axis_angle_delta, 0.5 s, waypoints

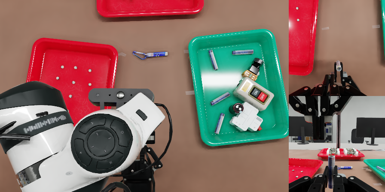R 308 15 109, 100 -1 0, -1 -100 0, 13. L 306 35 184, 3 -1 -100, -2 -100 1, 8. Camera 307 -18 865, 14 2 -99, -2 -100 -2

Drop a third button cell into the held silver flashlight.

right position: 0.0 0.0 0.0; rotation: 0.66 -0.07 0.74 0.1; gripper: 0.0
left position: 0.3 -1.8 -2.6; rotation: 0.24 0.94 0.23 2.2; gripper: 0.0
